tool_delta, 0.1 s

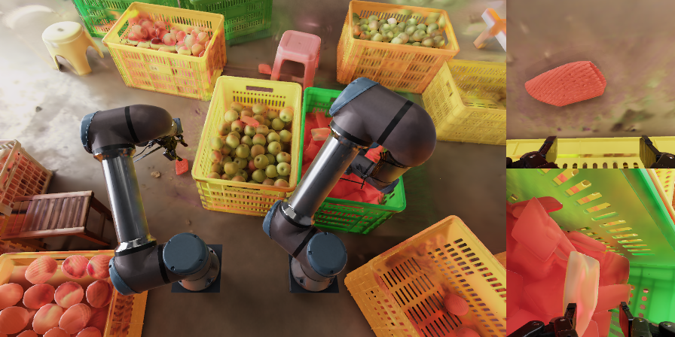R 383 1009 796, -18 72 67, -19 -69 70, 48. L -341 1216 802, 62 78 -11, 18 0 98, 87. Camera 1305, 1 86 51, 100 -2 0

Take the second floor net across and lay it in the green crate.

R500500500500500500499 L527507516524505528501
